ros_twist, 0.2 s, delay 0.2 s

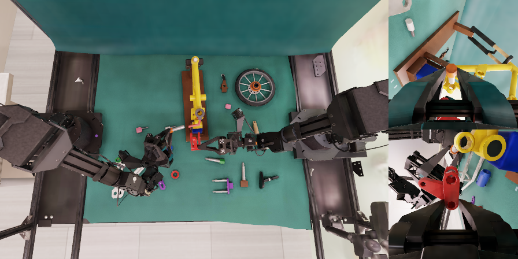R -58 -12 115, -7 99 -13, 19 -12 -98, 19. L -7 103 111, 89 -30 -34, 41 20 89, 15. Camera -150 25 793, 22 -2 -97, 0 -100 2

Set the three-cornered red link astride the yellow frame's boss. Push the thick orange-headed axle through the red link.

right_twist: {linear: {x: 0.049, y: 0.001, z: -0.015}, angular: {x: 0.04, y: 0.01, z: 0.00}}
right_gripper: {position: 0.000}
left_twist: {linear: {x: 0.015, y: -0.009, z: 0.002}, angular: {x: 0.13, y: -0.15, z: -0.24}}
left_gripper: {position: 0.000}
